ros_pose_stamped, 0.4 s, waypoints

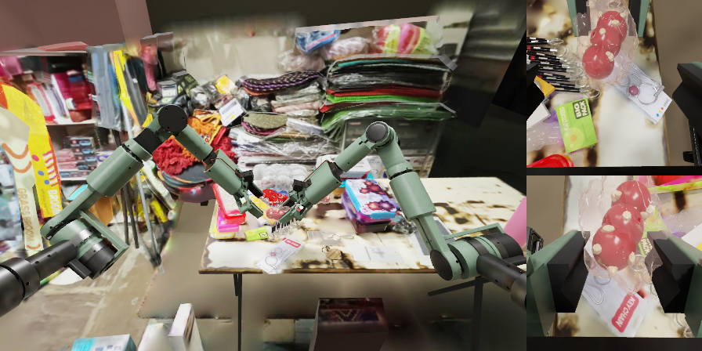R 666 -58 140, 1 64 -76, 100 -1 0, 35. L 666 9 171, 0 -65 -76, -100 0 0, 75. Base. Camera 99 -2 626, 85 1 -53, 1 -100 0
right_pose: {position: {x: 0.6663, y: -0.0582, z: 0.1404}, orientation: {x: -0.668, y: -0.660, z: -0.245, w: 0.240}}
right_gripper: {position: 0.0354}
left_pose: {position: {x: 0.6655, y: 0.0092, z: 0.1709}, orientation: {x: 0.664, y: -0.664, z: 0.243, w: 0.243}}
left_gripper: {position: 0.0754}
base: {forward: 0.0000, left: 0.0000, turn_left: 0.000}

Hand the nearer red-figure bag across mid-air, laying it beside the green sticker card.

right_pose: {position: {x: 0.6664, y: -0.0582, z: 0.1404}, orientation: {x: -0.668, y: -0.660, z: -0.246, w: 0.240}}
right_gripper: {position: 0.0309}
left_pose: {position: {x: 0.6697, y: -0.0157, z: 0.1424}, orientation: {x: 0.661, y: -0.667, z: 0.243, w: 0.244}}
left_gripper: {position: 0.0704}
base: {forward: -0.0001, left: 0.0000, turn_left: -0.001}
